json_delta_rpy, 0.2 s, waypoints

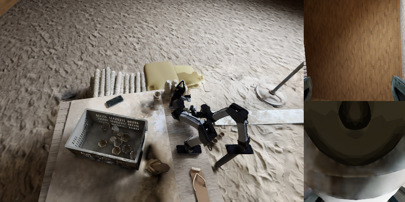R 315 190 35, 26 89 -39, 95 -30 -7, 69. L 348 298 401, 88 -38 29, 33 6 -94, 98. Camera -426 542 1255, 59 -2 -81, -2 -100 2

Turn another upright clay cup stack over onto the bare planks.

{"right": {"position": {"x": 14.5, "y": 9.1, "z": -30.1}, "rotation": {"roll": 0.9, "pitch": -3.4, "yaw": -2.6}, "grip": 0.67}, "left": {"position": {"x": 21.5, "y": 44.0, "z": -41.2}, "rotation": {"roll": -17.5, "pitch": 10.6, "yaw": 3.1}, "grip": 1.00}}
